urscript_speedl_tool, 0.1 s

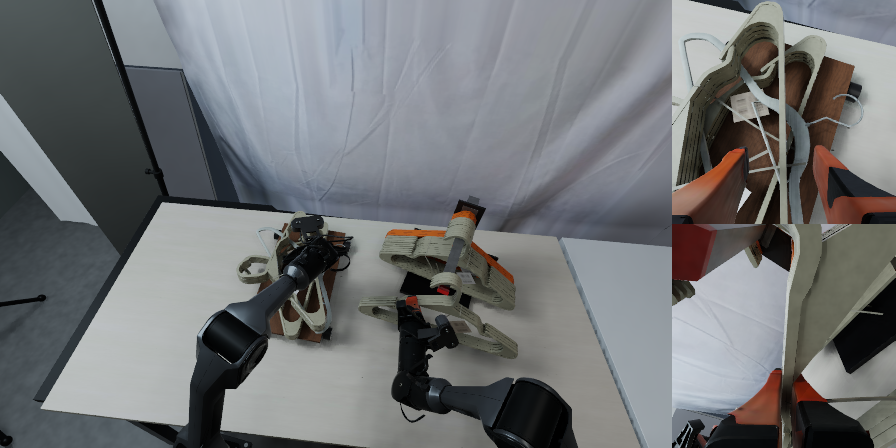R 205 772 424, 17 16 97, 44 87 -22, 5. L -44 790 573, -10 81 57, 98 0 18, 50. Camera 946, 2 75 66, 100 -2 0

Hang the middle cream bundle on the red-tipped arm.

speedl(in_tool([0.010, 0.039, 0.122, 0.05, 0.00, 0.01]), a=5) # right
rq_move(255) # right
speedl(in_tool([-0.027, -0.001, 0.095, 0.00, 0.00, 0.00]), a=5) # left
rq_move(126) # left
